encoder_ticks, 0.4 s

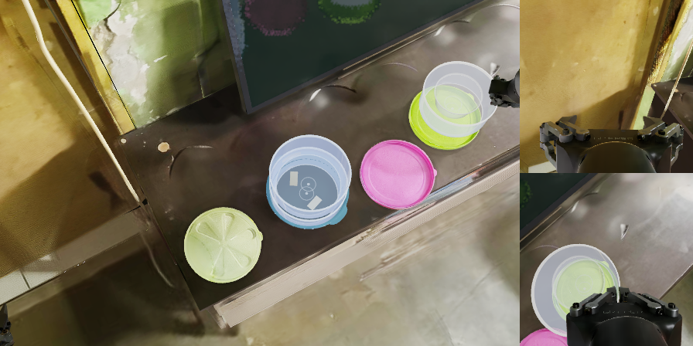R joints 29 7 -102 86 135 -22 32, 408 -615 100, 29 -18 -94, -65 -76 -6, 5. L joints 116 -43 -60 -125 -50 33 5, 419 346 228, 78 -21 -58, -26 -97 0, 102. Camera 108 32 1093, 34 -17 -92, -44 -90 0
2383,2124,882,3029,3584,1798,2408,5,3366,1560,1367,620,1476,2426,2100,102

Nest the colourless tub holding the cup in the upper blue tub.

2385,2123,884,3031,3582,1798,2408,0,3366,1560,1367,620,1476,2426,2100,102
